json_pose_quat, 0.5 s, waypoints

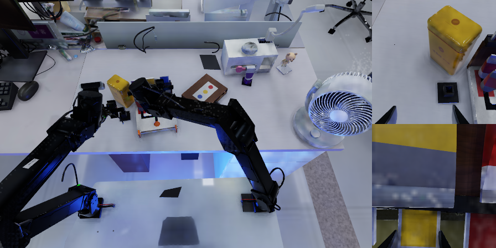R 447 100 151, 90 11 -42, -13 99 -2, 35. L 316 260 175, 76 10 -65, 13 -99 0, 47. Camera -121 -16 832, 48 -2 -88, -3 -100 1
{"right": {"position": [0.447, 0.100, 0.151], "rotation": [0.537, -0.063, 0.841, 0.026], "gripper": 0.035}, "left": {"position": [0.316, 0.260, 0.175], "rotation": [0.030, -0.905, -0.058, -0.420], "gripper": 0.047}}

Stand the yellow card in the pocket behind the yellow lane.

{"right": {"position": [0.447, 0.100, 0.150], "rotation": [0.537, -0.060, 0.841, 0.030], "gripper": 0.047}}
